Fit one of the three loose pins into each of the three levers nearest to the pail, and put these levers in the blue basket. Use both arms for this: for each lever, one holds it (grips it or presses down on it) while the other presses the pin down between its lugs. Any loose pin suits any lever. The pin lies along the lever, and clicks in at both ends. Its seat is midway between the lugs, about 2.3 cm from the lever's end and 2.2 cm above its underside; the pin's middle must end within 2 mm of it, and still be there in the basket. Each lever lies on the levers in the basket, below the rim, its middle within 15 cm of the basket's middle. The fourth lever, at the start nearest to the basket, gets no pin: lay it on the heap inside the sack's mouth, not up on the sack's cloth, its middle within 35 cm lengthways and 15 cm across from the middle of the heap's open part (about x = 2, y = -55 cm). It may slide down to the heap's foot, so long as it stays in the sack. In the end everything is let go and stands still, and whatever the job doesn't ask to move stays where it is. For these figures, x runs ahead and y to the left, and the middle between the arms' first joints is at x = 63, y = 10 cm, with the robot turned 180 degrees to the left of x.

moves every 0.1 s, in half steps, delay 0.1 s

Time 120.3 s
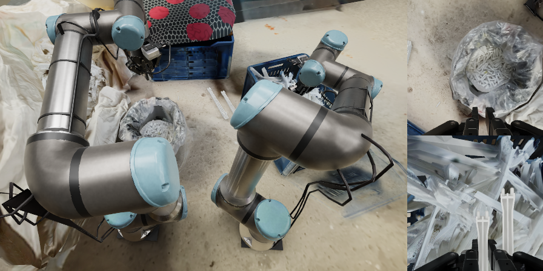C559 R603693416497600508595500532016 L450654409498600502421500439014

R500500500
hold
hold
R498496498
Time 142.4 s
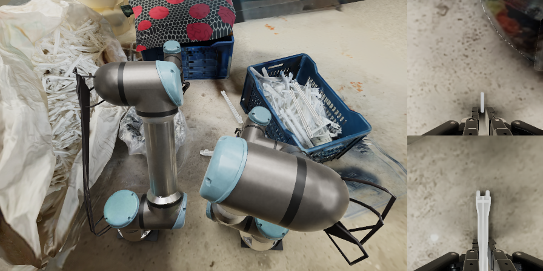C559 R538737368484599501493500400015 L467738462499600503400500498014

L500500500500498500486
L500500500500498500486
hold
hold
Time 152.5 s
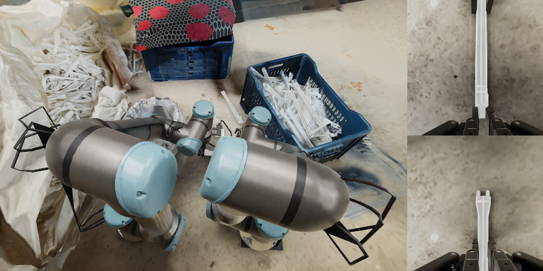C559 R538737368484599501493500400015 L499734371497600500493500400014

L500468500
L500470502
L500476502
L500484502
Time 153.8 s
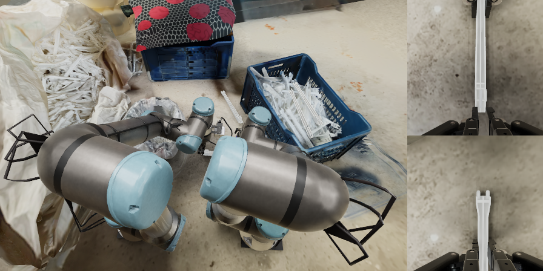C559 R538737368484599501493500400015 L499729371497600500493500400014

R500420500 L482412534500500500516
R500402502 L477394543500500500516
R500392502 L474382547
R500390502 L472378550
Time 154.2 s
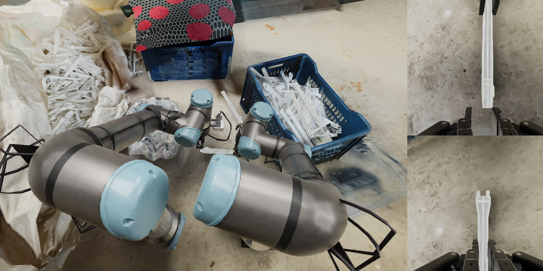C559 R538729368484599501493500400015 L498721375497600500493500400030

R503388518500490500490 L469374552
R506388531500480500490 L467374553
R510386555500466500490 L445374557500518500500
R511384571500454500490 L425374560500534498500
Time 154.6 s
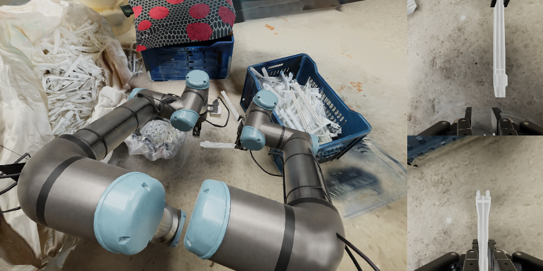C559 R538716370484599501496500400015 L494706381497600500493500400030

R513384585500446500490 L408376563500548498500
R514386591500442500490 L398378565500556498500
R515386595500442500490 L390378566500560498500
R515388597500442500490 L384376567500562498500
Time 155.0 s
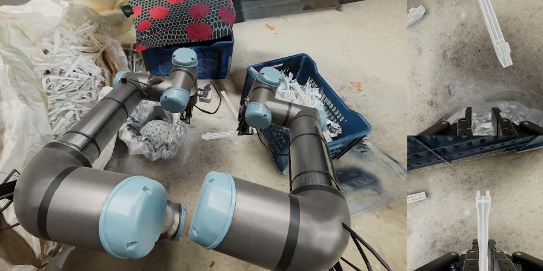C559 R540702379484599497517500401015 L484691389498600500476500403030

R511416573500456500490 L410406551500548500500
R511416575500456500490 L408404551498550500500
R511414575502454500490 L406402553498552500500
R513404585502448500490 L397392559498558498500
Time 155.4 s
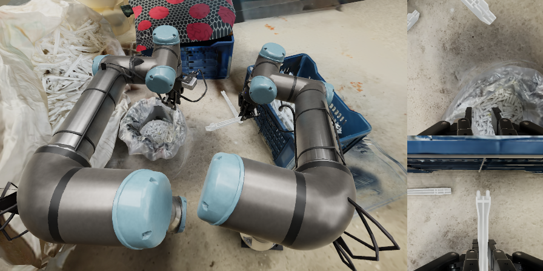C559 R541690389485599494537500407015 L472678396498600501454500411030

R515394593502444500490 L388384565498562498500
R515390597500442500490 L382380568498564498500
R516388599500440500490 L380378570500566498500
R511416575500454500490 L408408553500550498500
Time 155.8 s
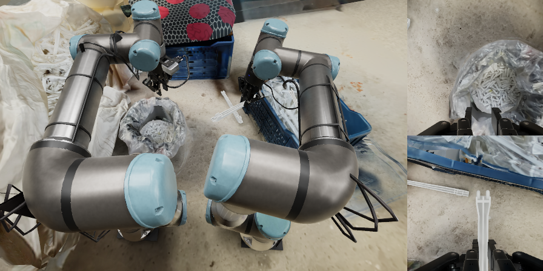C559 R543678400487599491557500418015 L459664403499600500434499425030

R507442552500468500490 L435436536500534498500
R503468530500482500490 L463464521500520500500
R501484516500492500490 L481484509500510500500
R499492508 L491494506
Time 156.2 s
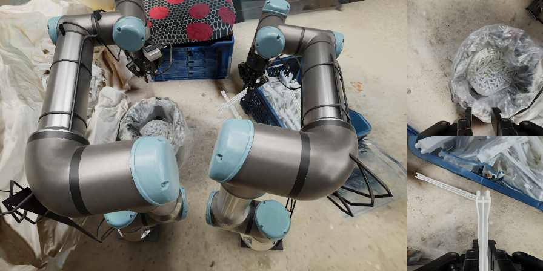C559 R544670407488599489569500428015 L450655409499600501421500438030

R499496504 L494498503
hold
hold
hold
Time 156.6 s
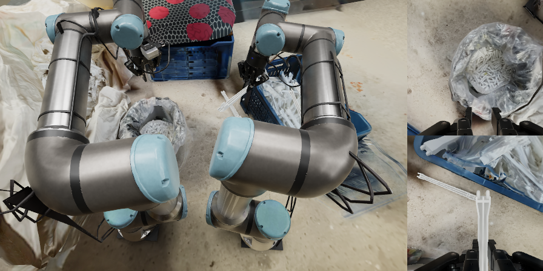C559 R544669408488599489569500428015 L450654409499600501421500439030

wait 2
R504502499500498500490
R510502500500494500490
R522502500502486500490
R537500502504478499490
R553500503504470499490
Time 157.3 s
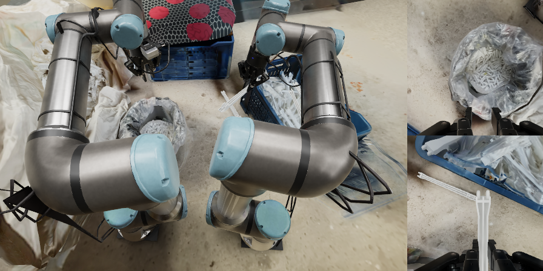C559 R545669408489599489571501430015 L449654409499600500421500439030

R569498502504460497490
R584498501504452497490
R596496501506446497490
R604496500506440497490
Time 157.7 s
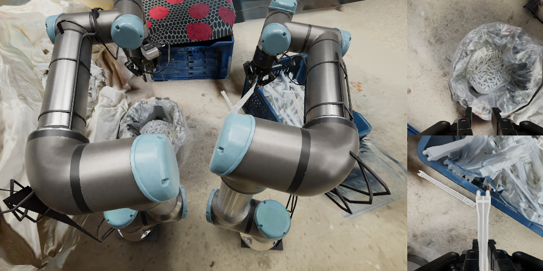C559 R554669408491599489583501444015 L450655409499600500421500439030

R611494496504434497490
R617494493504432497490
R620494491502428498490
R623492486500428498490
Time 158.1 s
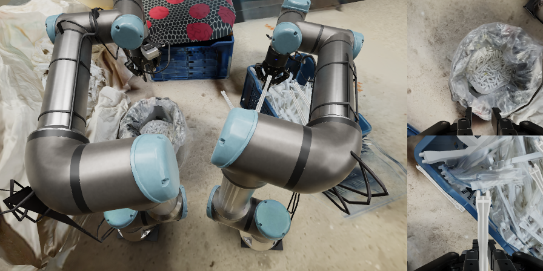C559 R565668408495599489594501465015 L450655409499600501421500439030

R623492484500428498490
R620492480498430498490
R614492478498432498490
R608492477496436499490
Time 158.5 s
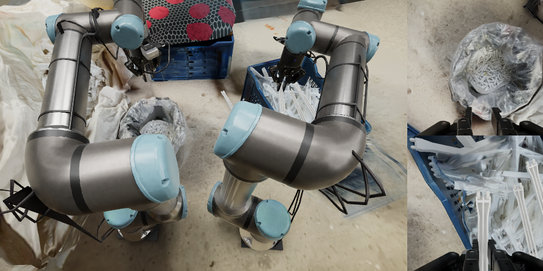C559 R579668406499599488600500494015 L450654409499600501421500439030

R597492476496442499490
R588492478496448499490
R576494480496456499490
R562494483496464499490
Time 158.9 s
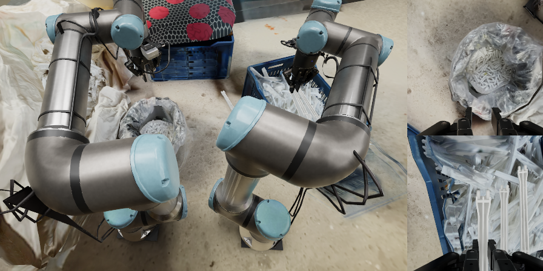C559 R591667403503599487598500519015 L450654409499600501421500439030

R545496488498474500490
R529496491498484500490
R517498495500490500490
R512498498
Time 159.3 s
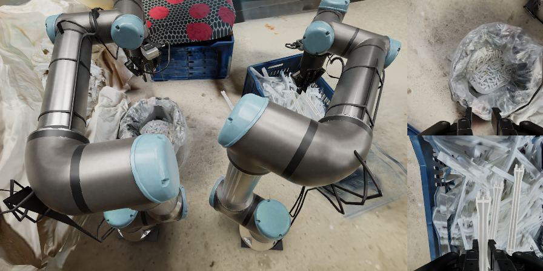C559 R597666402505599486595500531015 L450654409499600501421500439030

R506500499
R504500499
hold
hold
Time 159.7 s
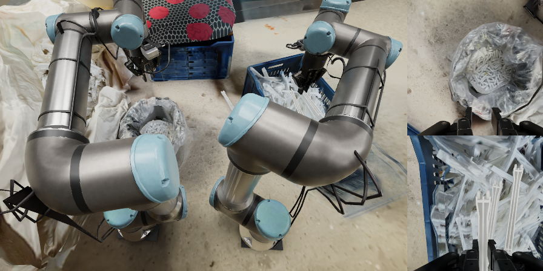C559 R598666402505599486594500533015 L450654409499600501421500439030

R502532502
R503602504
R500668502
R498686498
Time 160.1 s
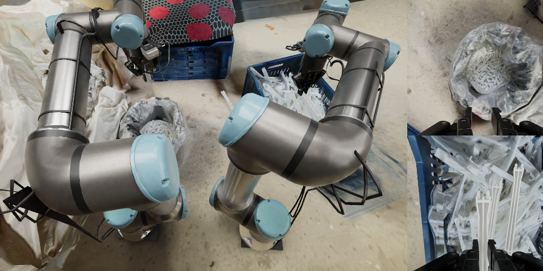C559 R598670402505599486594500533015 L450654409499600501421500439030

R497650496
R497600494
R497556496
R498528498
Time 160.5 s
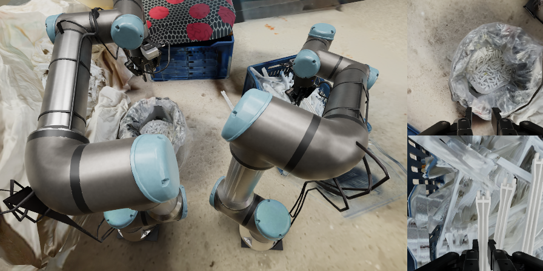C559 R598689402505599486594500533015 L450654409499600501421500439030

R498512498
hold
R500494500
R500490502
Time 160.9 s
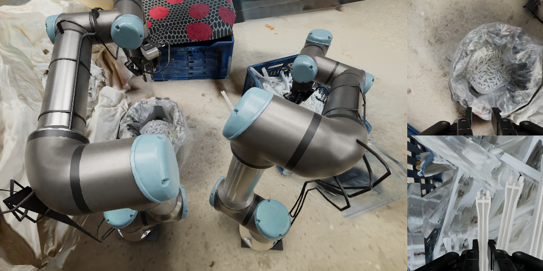C559 R598692401505599486594500533015 L450654409499600501421500439030

R500490502
R500490502
R500492502
R500494502
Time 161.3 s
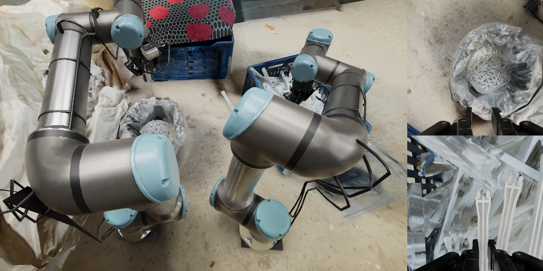C559 R598692401505599486594500533015 L450654409499600501421500439030

hold
hold
hold
R498504500
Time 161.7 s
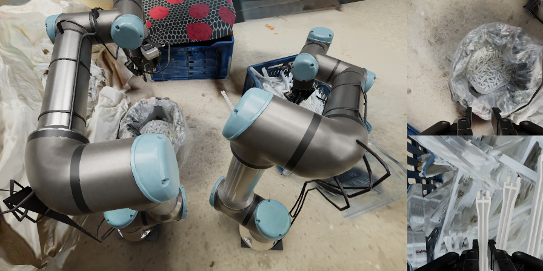C559 R598691402505599486594500533015 L450654409499600501421500439030

R500506500
R500508500
R500510498
R500512498
R500512498
R500512498
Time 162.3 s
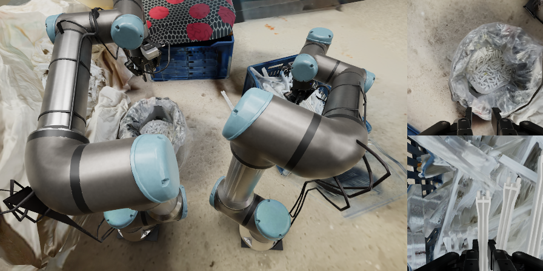C559 R598691402505599486594499533015 L450654409499600501421500439030

R500512498
R500512498
R500514498
R500514498
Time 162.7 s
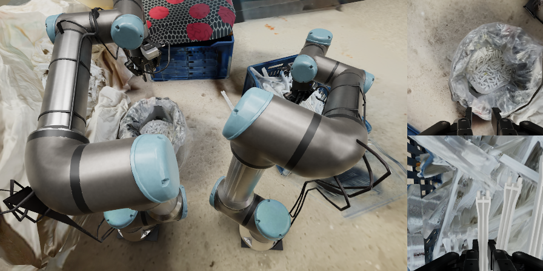C559 R598692402505599487594499533015 L450654409499600501421500439030

R500514498
R500512498
R500500500
hold
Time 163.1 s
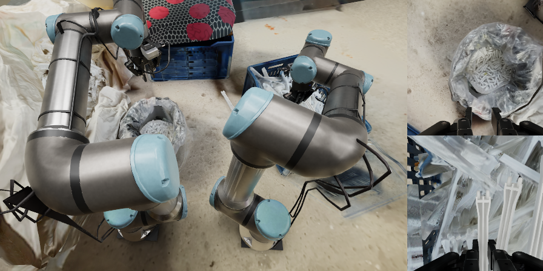C559 R598693402505599487594499533015 L450654409499600501421500439030

hold
R502496502
hold
R502498502500500500515
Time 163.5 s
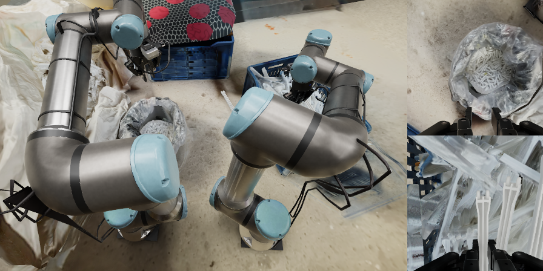C559 R598693402505599486594500533015 L450654409499600501421500439030

R502500502502500500515
R500502500502500500515
R500502500502500500515
R500502498500500500514
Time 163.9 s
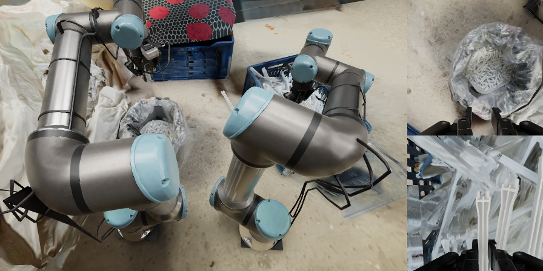C559 R598692402505599487594499533023 L450654409499600501421500439030

hold
hold
hold
hold
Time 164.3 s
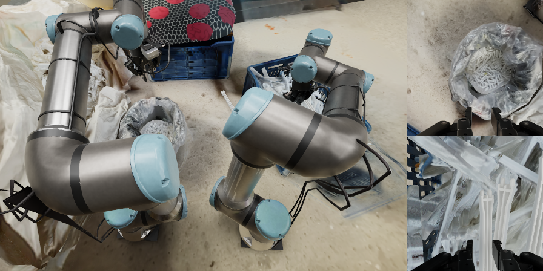C559 R598693402505599487594499533030 L450654409499600501421500439030

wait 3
R500492502
R500484502
R500464502
R501446504
R500422502
R500404502
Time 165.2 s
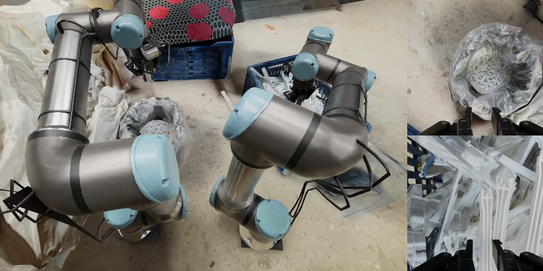C559 R598690402505599486594500533030 L450654409499600501421500439030

R508390488
R515384473
R529380446491500496500
R541378424478500492500
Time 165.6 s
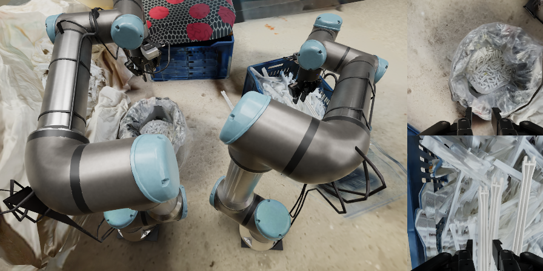C559 R599678400505599486594500533030 L450654409499600501421500439030

R548376406478500492500
R553376397483500495500
R556376392491500496500
R556376390
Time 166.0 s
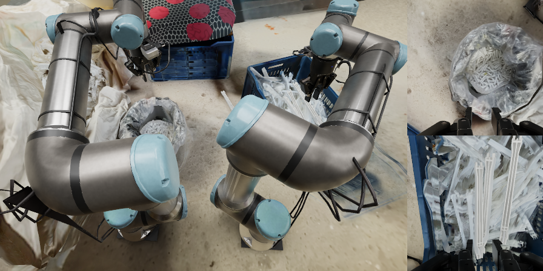C559 R604663390508597478594500533030 L450654409499600501421500439030

R557376388
R557376388
R542406415
R528434442
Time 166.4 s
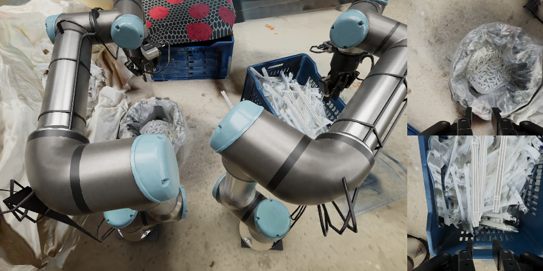C559 R611649377508597477594500533030 L450654409499600501421500439030

R514462467
R507480484
R503488493
R502492498
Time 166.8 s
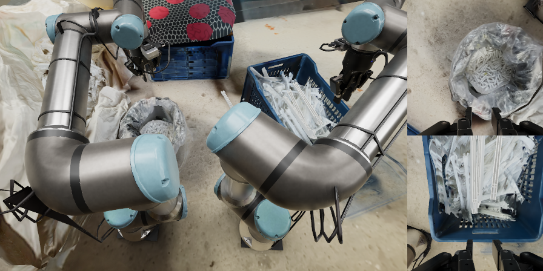C559 R614643371508597477594500533030 L450654409499600501421500439030

R502496500
hold
hold
hold
